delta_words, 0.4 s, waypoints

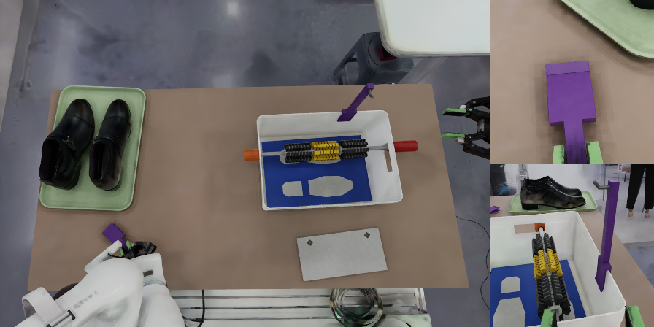R 457 623 241, -97 19 16, 15 -8 98, 50. L -311 824 -38, -53 72 45, 66 0 76, 14. Camera 847, 0 97 23, 100 0 0

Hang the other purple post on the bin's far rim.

R right 0 tipaway 0 close 1 L right 35 up 96 away 27 tipnear 8 cw 17 tipleft 16 close 14
